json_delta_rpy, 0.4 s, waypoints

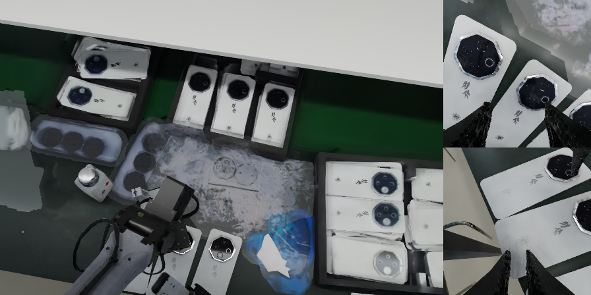R 119 109 35, 32 61 -72, 88 -47 -1, 18. L 232 142 55, 12 4 -99, 43 -90 2, 55. Camera 102 3 951, 36 5 -93, 15 -99 0

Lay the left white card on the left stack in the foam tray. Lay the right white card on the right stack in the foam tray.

{"right": {"position": {"x": 45.8, "y": -23.6, "z": 29.9}, "rotation": {"roll": -1.5, "pitch": -0.7, "yaw": -24.0}, "grip": 0.49}, "left": {"position": {"x": 6.7, "y": 41.3, "z": 12.8}, "rotation": {"roll": 7.6, "pitch": -13.2, "yaw": -18.2}, "grip": 0.84}}
